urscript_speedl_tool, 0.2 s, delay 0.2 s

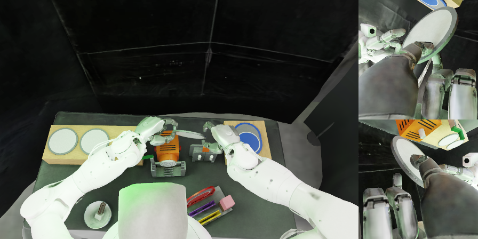R 122 930 429, -42 84 33, -16 29 -94, 30, tips -48 -75 198, -46 -115 198, -26 -78 97, -6 -80 91, 13 -87 80. L 5 929 450, 77 63 13, 5 -27 96, 4, tips -39 89 189, -40 101 189, -25 78 97, -4 81 92, 15 85 82. Camera 1220, 2 88 48, 100 -2 0

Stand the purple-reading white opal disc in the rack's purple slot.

speedl(in_tool([-0.008, 0.001, 0.014, 0.00, 0.00, 0.00]), a=5) # right
rq_move(170) # right
set_thumb([0.000, 0.000, 0.000]) # right
set_index([0.000, 0.000, 0.000]) # right
set_middle([0.000, 0.000, 0.000]) # right
set_ring([0.000, 0.000, 0.000]) # right
set_little([0.000, 0.000, 0.000]) # right
speedl(in_tool([0.000, 0.000, 0.000, 0.00, 0.00, 0.00]), a=5) # left
rq_move(255) # left
set_thumb([0.000, 0.000, 0.000]) # left
set_index([0.000, 0.000, 0.000]) # left
set_middle([0.000, 0.000, 0.000]) # left
set_ring([0.000, 0.000, 0.000]) # left
set_little([0.000, 0.000, 0.000]) # left
